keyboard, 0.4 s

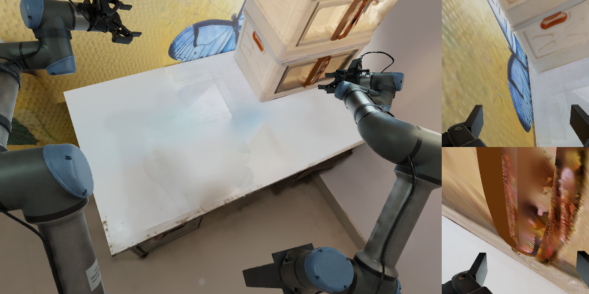R 603 887 851, -69 58 43, 53 0 85, 88. L -202 632 793, 72 40 56, 39 43 -81, 88. Camera 1002, 12 88 46, 99 -14 0

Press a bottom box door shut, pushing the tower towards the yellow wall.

R> a3 r2 w8
